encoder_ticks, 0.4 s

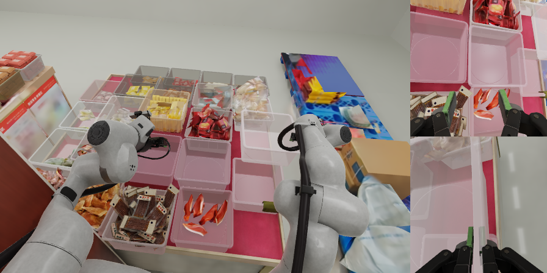R joints 3 20 -23 -103 57 141 -49, 733 -437 337, 60 24 -76, 0 -96 -29, 12. L joints -5 -43 4 -145 -13 138 1, 466 227 507, 58 -21 -79, 2 -96 28, 65. Camera -101 3 1191, 68 3 -73, 8 -100 3
2087,2277,1781,881,2691,3656,1496,12,1987,1560,2092,395,1897,3622,2060,65

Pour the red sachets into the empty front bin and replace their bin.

2046,2462,1806,1113,2707,3615,1509,0,1987,1560,2092,395,1897,3622,2060,65
